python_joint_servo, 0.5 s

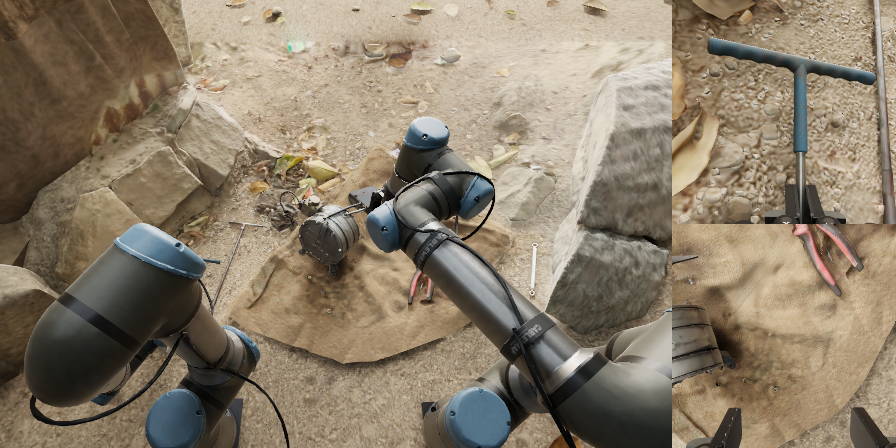R joints -57 -79 -107 -84 101 88, 388 -144 299, -10 13 -99, -82 -57 1, 72. L joints -30 -92 -154 -19 62 62, 371 419 39, 46 -18 -87, -10 -98 16, 8. Camera -112 -24 1110, 55 0 -83, -1 -100 -1
right.servo_j([-0.986, -1.381, -1.868, -1.460, 1.760, 1.544])
right.gripper.move(0.072)
left.servo_j([-0.526, -1.602, -2.696, -0.330, 1.080, 1.080])
left.gripper.move(0.008)

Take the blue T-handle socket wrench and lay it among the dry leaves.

right.gripper.move(0.073)
left.servo_j([-0.534, -1.615, -2.689, -0.325, 1.090, 1.071])
left.gripper.move(0.022)
